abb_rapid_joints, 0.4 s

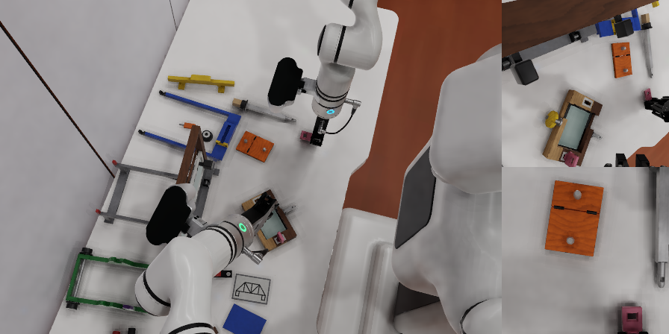R joints 63 79 -1 102 61 -44 -89, 219 -205 12, 0 0 -100, 0 -100 0, 13. L joints -59 -77 -31 -78 -123 55 169, 267 17 140, -22 -58 -78, -28 -73 62, 14. Camera 227 260 949, 11 -36 -93, -96 -29 0
T_ROB_R: MoveAbsJ [62.7,78.8,-0.6,101.6,61.1,-44.2,-89.0], vmax, fine, tool0;
T_ROB_R: g_MoveTo 13.1;
T_ROB_L: MoveAbsJ [-59.0,-76.9,-31.5,-78.3,-122.8,54.5,169.4], vmax, fine, tool0;
T_ROB_L: g_MoveTo 13.9;

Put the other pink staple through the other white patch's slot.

T_ROB_R: MoveAbsJ [62.8,79.0,-0.6,101.6,61.1,-44.2,-89.0], vmax, fine, tool0;
T_ROB_R: g_MoveTo 0.0;
T_ROB_L: g_MoveTo 13.8;
